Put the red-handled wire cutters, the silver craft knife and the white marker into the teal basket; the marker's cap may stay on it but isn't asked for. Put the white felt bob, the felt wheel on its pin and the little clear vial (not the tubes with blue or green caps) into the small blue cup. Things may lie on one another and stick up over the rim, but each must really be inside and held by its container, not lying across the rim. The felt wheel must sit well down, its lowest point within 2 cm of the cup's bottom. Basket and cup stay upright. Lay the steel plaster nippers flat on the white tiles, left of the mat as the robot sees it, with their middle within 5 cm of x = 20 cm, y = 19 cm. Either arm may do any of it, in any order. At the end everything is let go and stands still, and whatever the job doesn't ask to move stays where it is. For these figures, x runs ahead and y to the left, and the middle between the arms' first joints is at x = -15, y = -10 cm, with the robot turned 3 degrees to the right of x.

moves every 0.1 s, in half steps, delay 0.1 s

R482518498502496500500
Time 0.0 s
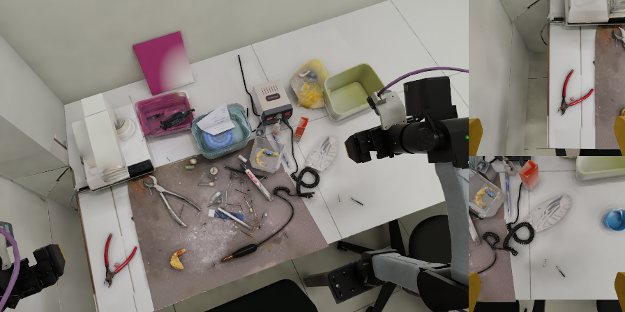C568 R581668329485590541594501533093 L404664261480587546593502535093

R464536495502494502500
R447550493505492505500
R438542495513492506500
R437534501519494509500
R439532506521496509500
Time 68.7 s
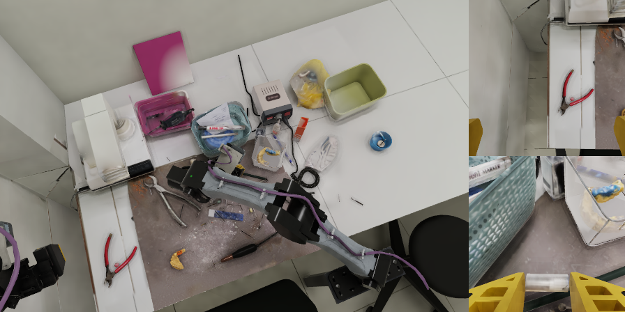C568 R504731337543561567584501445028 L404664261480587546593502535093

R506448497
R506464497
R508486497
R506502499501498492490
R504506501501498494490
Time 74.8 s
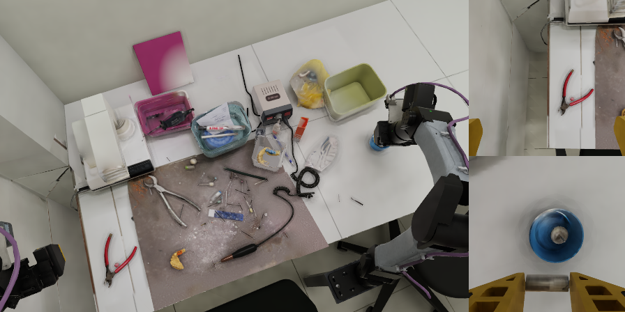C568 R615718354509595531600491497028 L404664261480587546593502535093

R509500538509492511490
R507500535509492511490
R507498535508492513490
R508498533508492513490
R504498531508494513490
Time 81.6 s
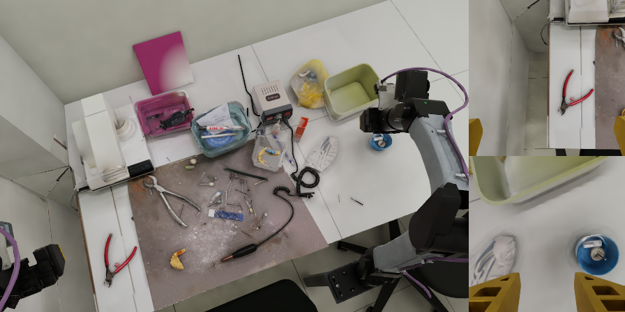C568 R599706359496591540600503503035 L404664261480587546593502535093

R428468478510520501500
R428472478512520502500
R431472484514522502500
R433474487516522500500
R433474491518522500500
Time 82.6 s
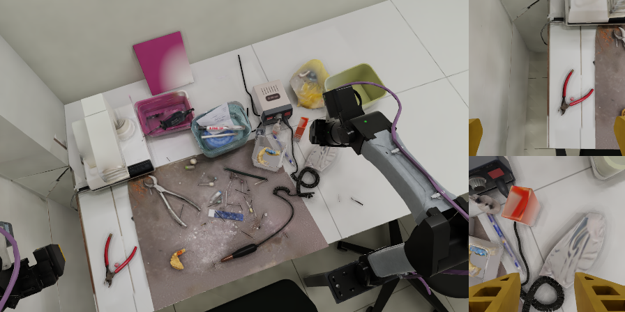C568 R563705349494591542600508498035 L404664261480587546593502535093

R426468510527524506491
R426472512527522508500
R423472518527522508500
R420474521527522508500
R416474525525524508500
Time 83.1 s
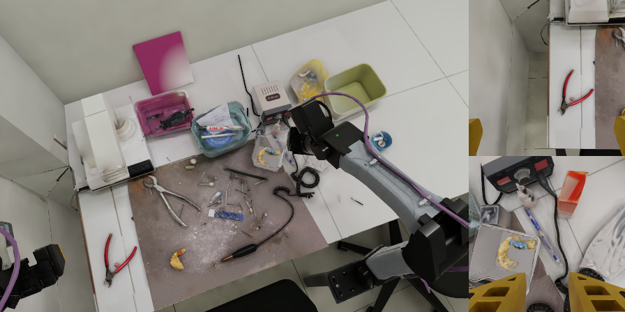C568 R546704344493588547599511494026 L404664261480587546593502535093

R412472524527524510500
R412470522527522510500
R414472520527522510500
R414472520527522510500
R413472518527522512500
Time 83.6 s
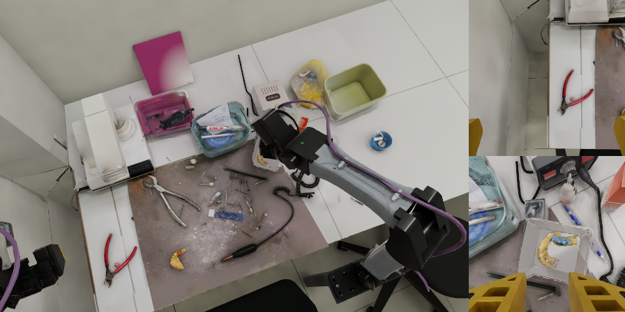C568 R528704342493585552599514491026 L404664261480587546593502535093

R413474516525522511500
R414476512525522509500
R415478513523522509500
R418482507521520507500
R423486503520520505500
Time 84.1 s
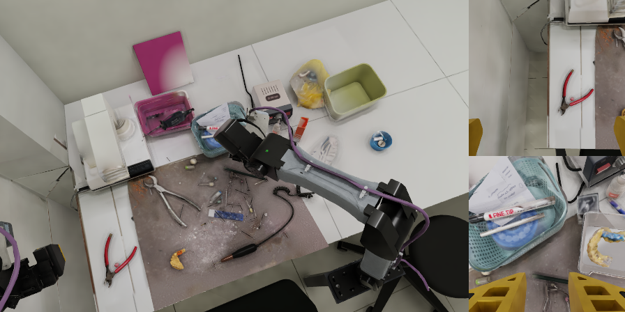C568 R509703341490580559597521488026 L404664261480587546593502535093

R425492502520520505500
R427496500520520503500
R429502500520520503500
R429504500518520502500
R431512501518518502500
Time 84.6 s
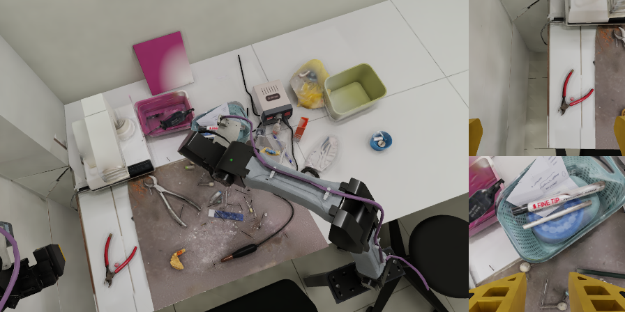C568 R490704339489577563595527485026 L404664261480587546593502535093

R434518499518518502500
R440530498518518502500
R442538498518518500500
R465526503516516500500
R479532505515514496500
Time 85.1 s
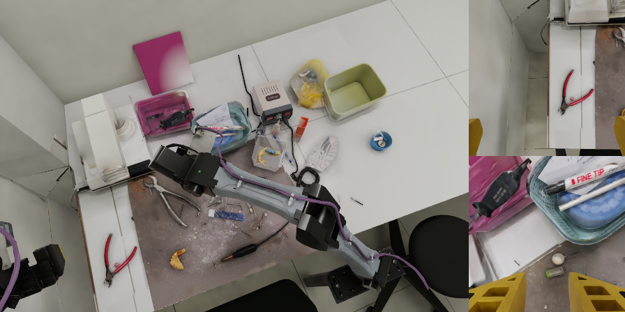C568 R474711336489574567593531482026 L404664261480587546593502535093

R491532509515514494500
R488532511515512494500
R493526509513510494500
R499524506513508494500
R501518508513508494500
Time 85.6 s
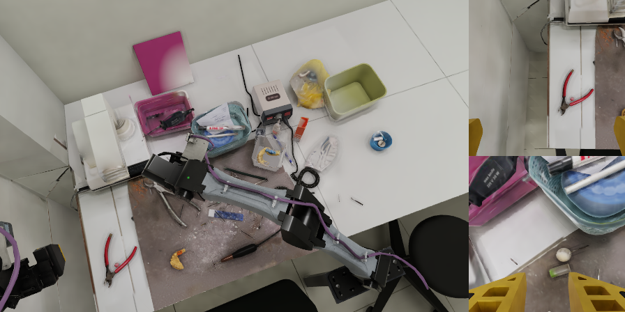C568 R471719336492574567594529480026 L404664261480587546593502535093

R503516508513508494500
R505522509511508493500
R503524508511508493500
R503522508511508493500
R503522508511508493500
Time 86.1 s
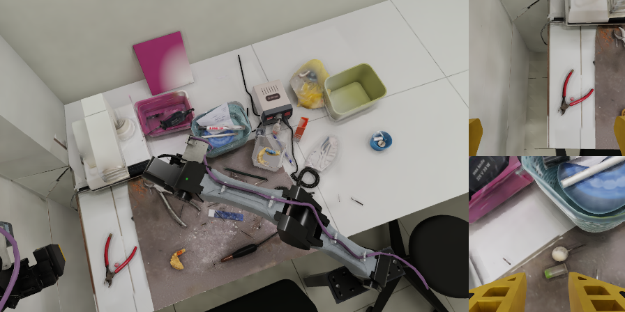C568 R471722336494574567594527479026 L404664261480587546593502535093

R503520508511508493500
R501510508513506496500
R501502508513506496500
R501498508512506498500
R501498508512506498500
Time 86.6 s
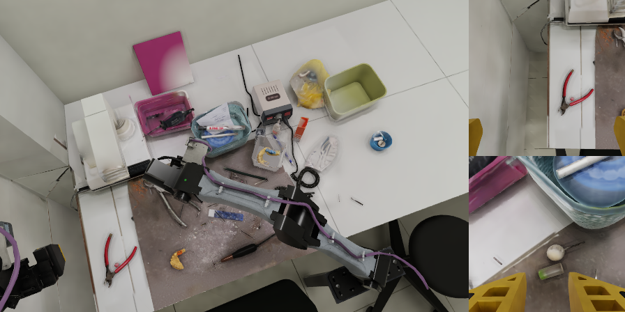C568 R471726336495575566595525479026 L404664261480587546593502535093

R501498508512506498500
R501498508512506498500
R501498508512506498500
R501498508510506497500
R499496506508504499500
R501494504
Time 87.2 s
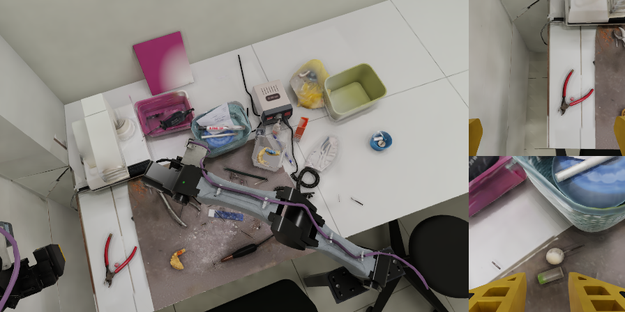C568 R471726336498572570594524478026 L404664261480587546593502535093

R504494503
hold
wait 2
R499522506498500500500
R496540514496502497500
R496544516
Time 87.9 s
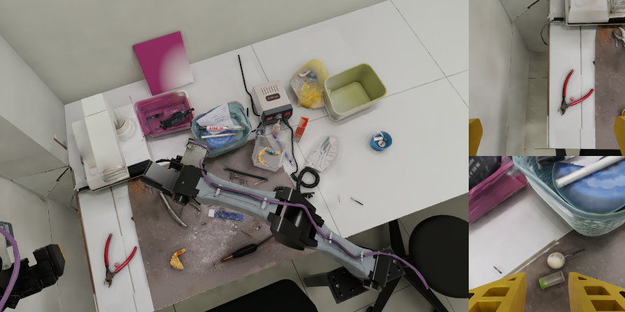C568 R471726337499570571594525478026 L404664261480587546593502535093

R498554518
R502548516497502495500
R501538520
R501534524498504500500
R503530525
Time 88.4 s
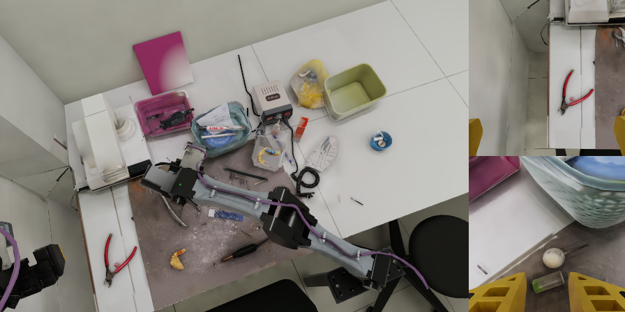C568 R470734337501571570595521477026 L404664261480587546593502535093

R502524527
R507522525498504502500
R505522525
R505526523498504502500
R501522520
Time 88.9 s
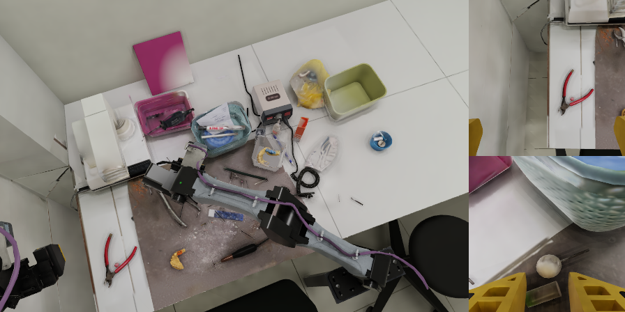C568 R471737339503572570595520476026 L404664261480587546593502535093

R500516518
R498510516
R500506516
R500506514
R500508514
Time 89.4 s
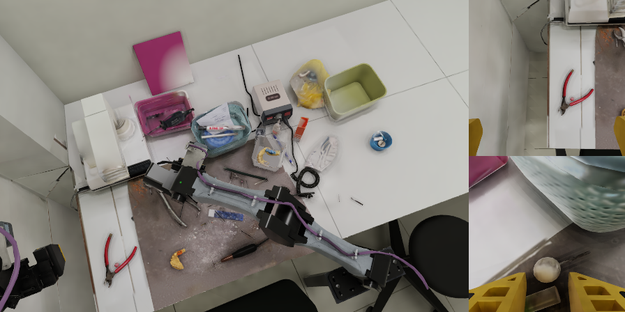C568 R471738340503572570595520475026 L404664261480587546593502535093

R498508514
R497506510
R498504502
R496502497
R497502495
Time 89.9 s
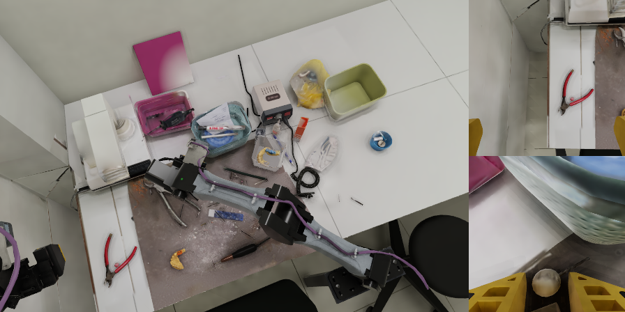C568 R472739342504571570594521474026 L404664261480587546593502535093

R499502494
R499502494
R501502496
R501502496
R501502496
R501502496
R501502496
R501502496
R501502496
R501502496
R501502496
R501502496498500498474
R501502496498500498474
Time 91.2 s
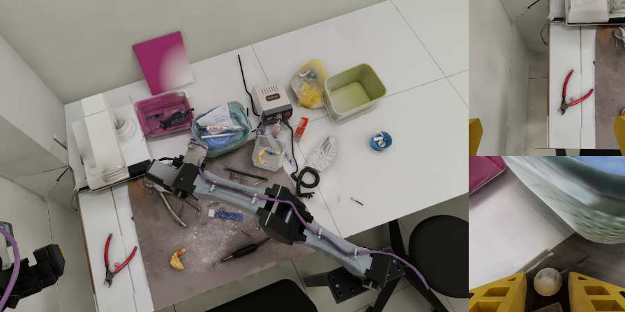C568 R471739342503572570594521474022 L404664261480587546593502535093

R502500498500500498483
R502500498500500498483
R502500500500500498483
R501484494500498500490
R497466490502498502490
R497442481503496506490
R493418475503496508490
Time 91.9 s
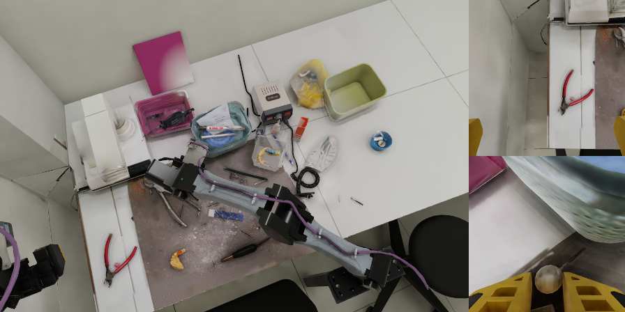C568 R471739342503572570594522474018 L404664261480587546593502535093

R488394470504494513490
R480372471508494517490
R487384480508496513490
R495404489509498509490
R503430496507500505490
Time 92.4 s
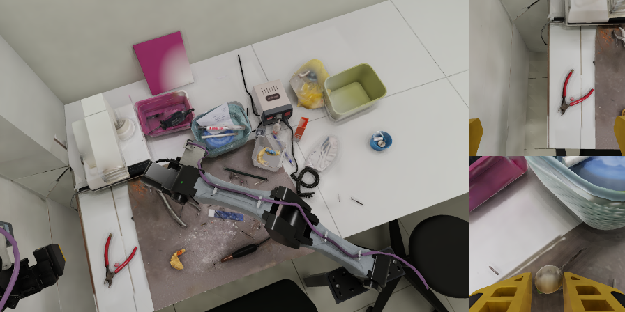C568 R469731338496572570594527477018 L404664261480587546593502535093

R504444499506500503490
R505446497506500503490
R506446499506502503490
R504448499506502503490
R502456498506500503490
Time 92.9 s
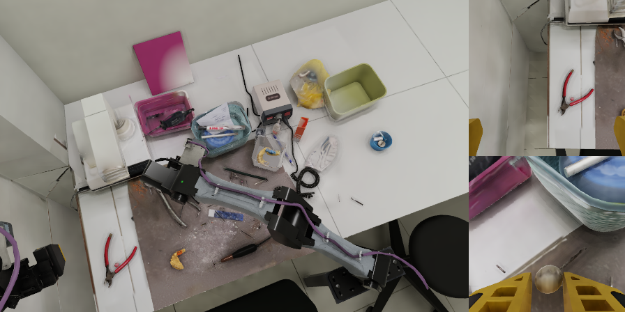C568 R469728337496572570594527477018 L404664261480587546593502535093

R500470500506500503490
R498484502
R499498504
R501506504
R501508504
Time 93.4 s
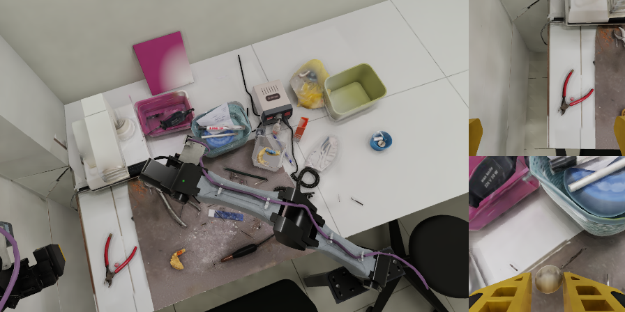C568 R469722337494570571593529478018 L404664261480587546593502535093

R499508504
R500510502
R500510502
R500510502
R502510500
R500510500
R500510500
R502510500
R502510500
R502510500
R502510500
R500510500
R500484500502500502490
R500458500503500508490
R500430500504500513490
R500402502508500517490
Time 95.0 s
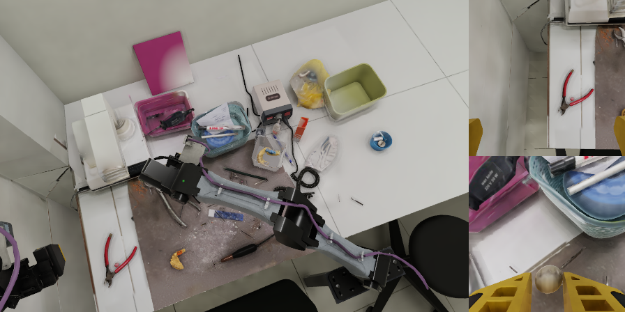C568 R469722337495570572593529478018 L404664261480587546593502535093

R510378503509502523490
R522358505508502527490
R547372509505504525490
R563396515503506525490
R574426522499508522490
